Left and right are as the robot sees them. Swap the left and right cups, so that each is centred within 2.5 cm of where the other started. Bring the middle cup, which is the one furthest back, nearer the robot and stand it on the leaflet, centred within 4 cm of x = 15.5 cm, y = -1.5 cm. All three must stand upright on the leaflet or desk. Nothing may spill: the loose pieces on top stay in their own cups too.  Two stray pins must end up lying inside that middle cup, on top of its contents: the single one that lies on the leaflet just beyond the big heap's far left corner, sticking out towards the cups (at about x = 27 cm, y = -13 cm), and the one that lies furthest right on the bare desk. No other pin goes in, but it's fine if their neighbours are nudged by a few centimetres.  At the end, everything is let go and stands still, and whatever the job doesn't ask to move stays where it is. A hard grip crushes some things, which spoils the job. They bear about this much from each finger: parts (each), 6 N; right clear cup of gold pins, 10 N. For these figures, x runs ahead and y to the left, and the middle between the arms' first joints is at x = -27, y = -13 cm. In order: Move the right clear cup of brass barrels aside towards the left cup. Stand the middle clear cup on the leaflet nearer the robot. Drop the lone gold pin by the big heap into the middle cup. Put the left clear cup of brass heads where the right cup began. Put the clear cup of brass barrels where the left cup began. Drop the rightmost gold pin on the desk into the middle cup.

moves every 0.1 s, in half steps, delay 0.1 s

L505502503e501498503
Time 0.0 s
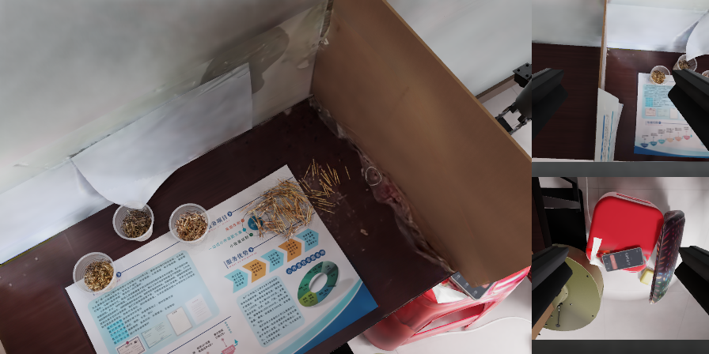C570 R592712348499600500586501552079e634676326 L409653257472585545582498556079e396629190

L526512516495508497500e504496512
L548526529489514495500e512490523
L569536537487516494500e517484534
L588548544484520492500e522480541
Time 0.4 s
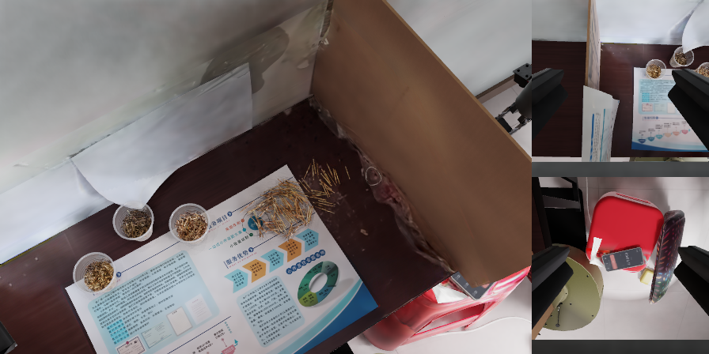C570 R592712348499600500586501552078e634676326 L417658262476588541586499551079e398627194

L606560545478522489500e529476548
L617570543477522488500e535472554
L620578538475520487500e540470557
L621586529474516489500e550468561
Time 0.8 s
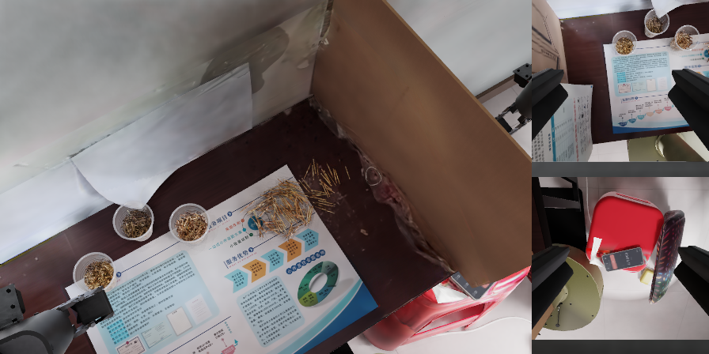C570 R592712348499600500586501552078e634676326 L440673271489596527592499538079e405621204

L621590524474512489500e558466563
L611594521474508489500e563466562
L601594519477502491500e570466559
L585596521481496496500e575468557
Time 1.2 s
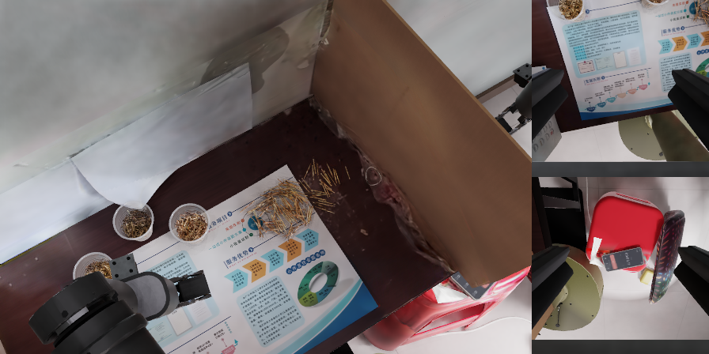C570 R592712348499600500586501552078e634676326 L463693276498600509594499534079e418614217

L569590528488492497500e578472552
L551586536491490499500e581474547
L531580545496486502500e582478543
L513572552502484504500e579482536
